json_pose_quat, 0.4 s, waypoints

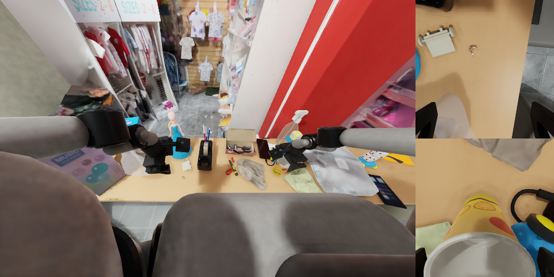R 381 -323 94, 1 0 -100, 99 17 1, 87. L 299 202 219, 10 -19 -98, -99 -8 -9, 75. Base. Camera 61 60 592, 70 0 -72, 0 -100 0
{"right": {"position": [0.381, -0.323, 0.094], "rotation": [0.003, 0.644, 0.765, 0.002], "gripper": 0.087}, "left": {"position": [0.299, 0.202, 0.219], "rotation": [0.035, 0.729, -0.676, 0.103], "gripper": 0.075}, "base": [0.000, 0.000, 0.000]}

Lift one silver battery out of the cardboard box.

{"right": {"position": [0.395, -0.313, 0.137], "rotation": [0.005, 0.648, 0.762, 0.009], "gripper": 0.088}, "left": {"position": [0.305, 0.168, 0.222], "rotation": [0.082, 0.704, -0.669, 0.225], "gripper": 0.076}}
